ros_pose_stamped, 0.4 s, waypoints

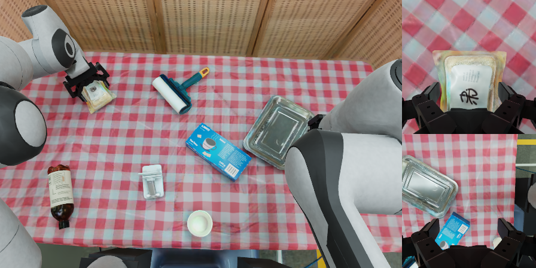R 328 -247 308, 0 -2 -100, -100 -1 0, 85. L 607 398 32, -18 -17 -97, -66 75 -1, 85. Camera 161 -8 874, 35 1 -94, 7 -100 1
right_pose: {position: {x: 0.3285, y: -0.2474, z: 0.3078}, orientation: {x: 0.710, y: -0.704, z: 0.006, w: 0.010}}
right_gripper: {position: 0.0849}
left_pose: {position: {x: 0.6071, y: 0.3985, z: 0.0324}, orientation: {x: 0.351, y: -0.928, z: 0.049, w: 0.113}}
left_gripper: {position: 0.0849}

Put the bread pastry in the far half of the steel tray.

left_pose: {position: {x: 0.6062, y: 0.3986, z: 0.0374}, orientation: {x: 0.350, y: -0.929, z: 0.046, w: 0.113}}
left_gripper: {position: 0.0636}
